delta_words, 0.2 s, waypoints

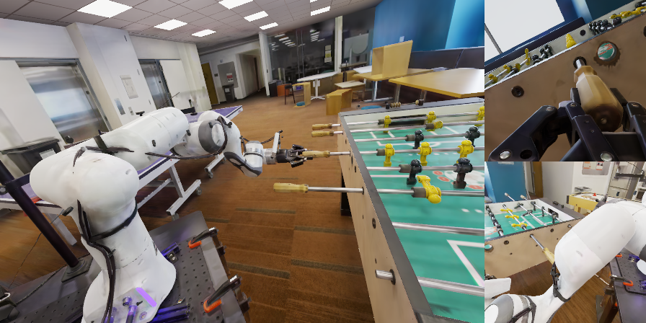R 265 416 870, 94 -2 -34, -29 44 -85, 37. Camera 490, -8 41 91, 98 19 0

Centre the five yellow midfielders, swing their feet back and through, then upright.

R left 25 down 1 away 8 tipaway 1 tipleft 1 close 37
